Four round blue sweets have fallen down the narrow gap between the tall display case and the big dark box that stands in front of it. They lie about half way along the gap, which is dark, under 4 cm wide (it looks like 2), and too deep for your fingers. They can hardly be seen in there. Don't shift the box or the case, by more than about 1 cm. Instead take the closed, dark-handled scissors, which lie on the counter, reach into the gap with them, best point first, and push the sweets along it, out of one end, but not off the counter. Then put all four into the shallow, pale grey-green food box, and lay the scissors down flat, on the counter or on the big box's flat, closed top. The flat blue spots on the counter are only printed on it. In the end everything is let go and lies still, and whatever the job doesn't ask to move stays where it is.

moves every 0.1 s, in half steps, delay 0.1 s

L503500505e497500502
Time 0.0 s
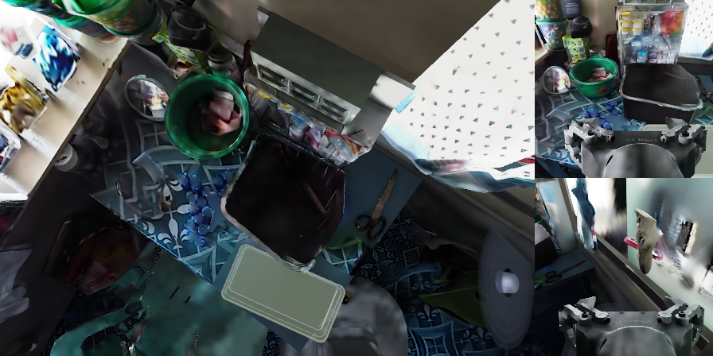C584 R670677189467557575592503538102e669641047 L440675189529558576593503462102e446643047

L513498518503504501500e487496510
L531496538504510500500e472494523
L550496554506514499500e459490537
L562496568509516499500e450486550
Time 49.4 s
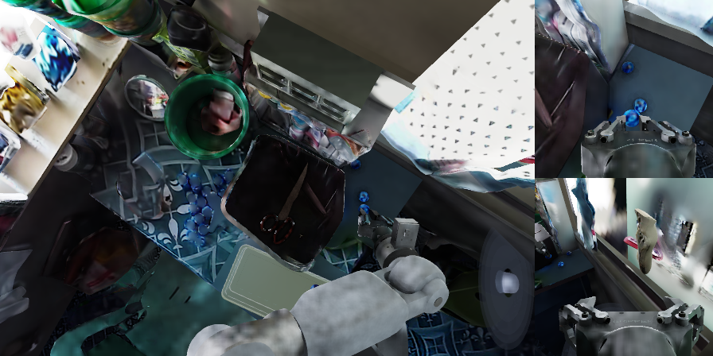C584 R670677189467557575592503538102e669641047 L546728242492591540599511494021e473618193

L486500452495506499490
L485502451493506500490
L479500440492508498490
L474500427490508499490
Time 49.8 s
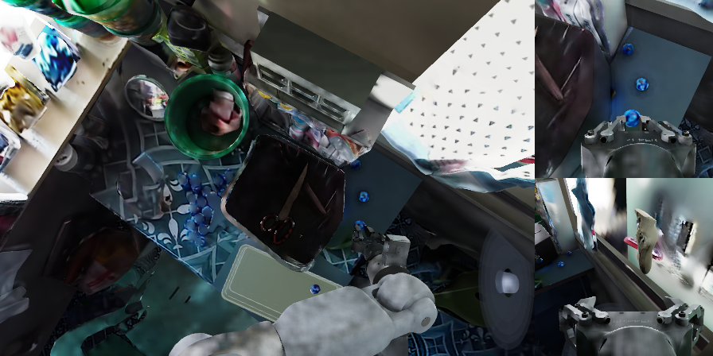C584 R670677189467557575592503538102e669641047 L543728231496593536599509489021e466617190

L485502451493506500490
L480502454495506499490
L470500444492506498490
L465502428490508499490
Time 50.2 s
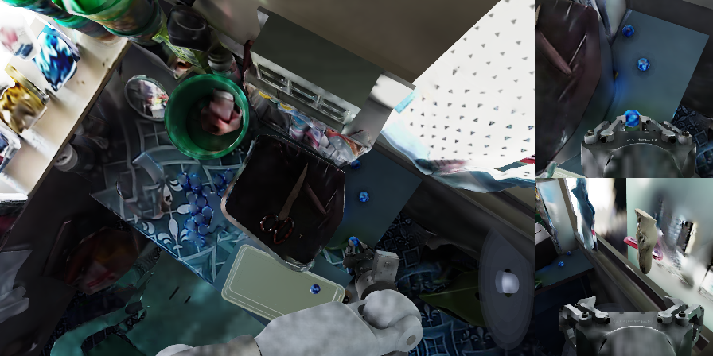C584 R670677189467557575592503538102e669641047 L539727221499595531599506484021e459616186

L481502455495504499490
L473502458495504499490e463508475
L461502449495506499490e448506463
L454502436492506498490
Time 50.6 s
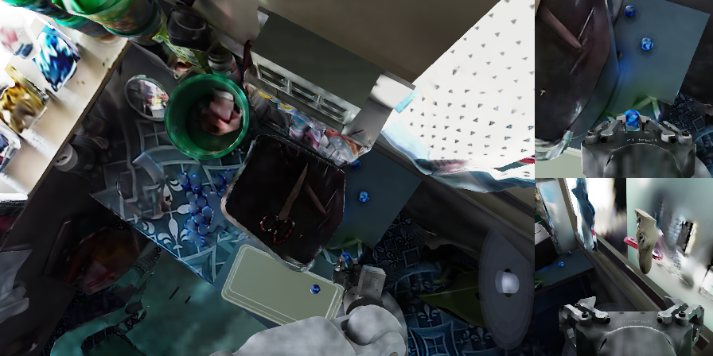C584 R670677189467557575592503538102e669641047 L533727211501596527598504480021e450615181

L473504458493504500490
L468502465496504500490
L454502457495504499490
L442504443492504498490
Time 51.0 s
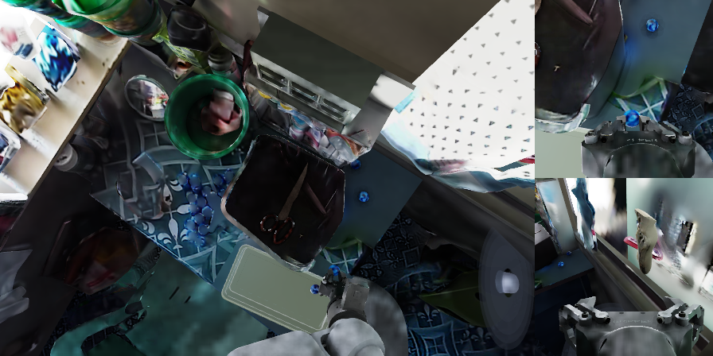C584 R670677189467557575592503538102e669641047 L525727203503597523597502477021e442616174

L467504463
L468514468497502499490
L456522463497504499490
L445528453493504500490
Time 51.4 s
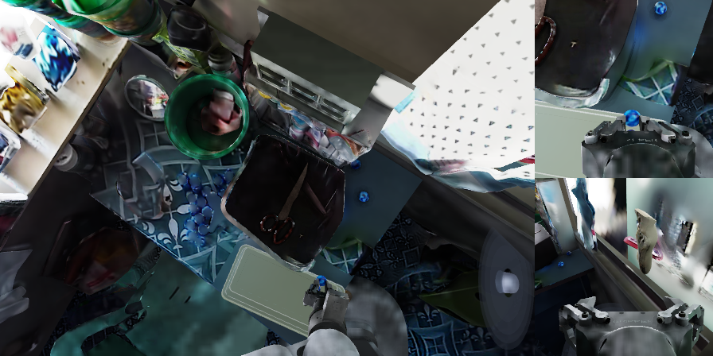C584 R670677189467557575592503538102e669641047 L517729196505598521597500475021e433616164

L460546467
L468564484
L467574487
L477546492
